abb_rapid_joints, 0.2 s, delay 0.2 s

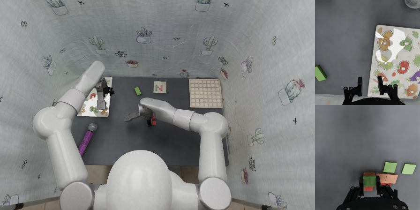R joints 73 8 -104 -71 18 53 55, 405 13 32, 0 -1 -100, 99 16 0, 23. L joints -93 25 122 -46 13 -61 -48, 544 266 144, 0 0 -100, -13 99 0, 31. Camera 64 -27 1223, 36 -1 -93, 0 -100 1
T_ROB_R: MoveAbsJ [73.1,7.6,-103.8,-71.4,18.1,53.0,54.8], vmax, fine, tool0;
T_ROB_R: g_MoveTo 22.8;
T_ROB_L: MoveAbsJ [-93.1,25.1,121.7,-46.1,13.3,-60.7,-48.0], vmax, fine, tool0;
T_ROB_L: g_MoveTo 30.7;

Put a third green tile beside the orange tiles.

T_ROB_R: MoveAbsJ [68.7,2.2,-99.1,-64.7,20.3,61.1,50.5], vmax, fine, tool0;
T_ROB_R: g_MoveTo 11.9;
T_ROB_L: g_MoveTo 30.4;
